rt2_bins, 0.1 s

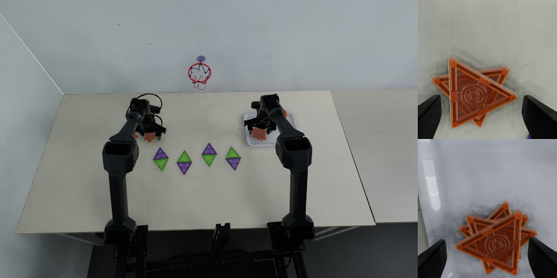R 470 -249 38, 1 0 -100, -1 -100 0, 77. L 462 262 23, -2 0 -100, -27 -96 0, 76. Camera -126 21 1024, 49 -3 -87, -2 -100 2

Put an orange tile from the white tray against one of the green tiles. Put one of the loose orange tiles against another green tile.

0 128 128 128 128 128 128 57 128 128 128 128 128 128 60
